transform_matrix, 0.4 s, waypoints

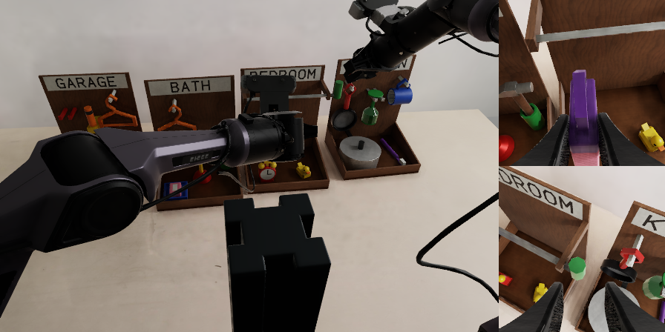R 507 -261 250, 57 32 -76, 50 -87 1, 30. L 455 -82 164, 84 -1 -54, -3 -100 -3, 20. Camera -132 -8 579, 76 -5 -65, -7 -100 0
right matrix: 0.656 0.500 0.565 0.507 0.385 -0.866 0.320 -0.261 0.649 0.008 -0.760 0.250; gripper: 0.030
left matrix: 0.535 -0.027 0.845 0.455 -0.042 -0.999 -0.006 -0.082 0.844 -0.032 -0.535 0.164; gripper: 0.020

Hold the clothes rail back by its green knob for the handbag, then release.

right matrix: 0.657 0.514 0.551 0.504 0.396 -0.858 0.328 -0.258 0.641 0.003 -0.767 0.251
left matrix: 0.494 0.045 0.868 0.462 -0.010 -0.998 0.058 -0.078 0.869 -0.038 -0.493 0.167; gripper: 0.007
